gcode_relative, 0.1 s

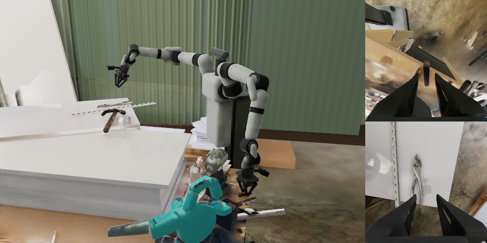R 483 -484 340, 43 4 -90, 11 -99 1, 44. L 75 495 19, 1 0 -100, -2 100 0, 36. Camera 826 1701 880, -32 -88 -34, -94 34 0

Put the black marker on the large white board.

T1 G91 G1 X0.0 Y0.0 Z0.0 A0.0 B0.0 C0.0 S44.9
T2 G91 G1 X6.9 Y0.4 Z-0.8 A0.1 B-0.7 C-0.3 S36.4
